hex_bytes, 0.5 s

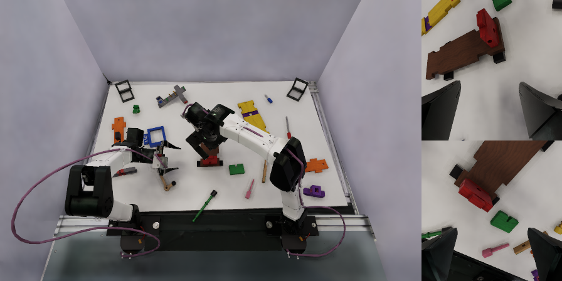R 6 811 455, -10 95 30, 71 -14 69, 93. L -146 863 432, 95 31 5, -10 46 -88, 78. Camera 961, -1 86 51, 100 1 0

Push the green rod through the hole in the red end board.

6DB76C6328488D83B20008007F48017FF7F680528D
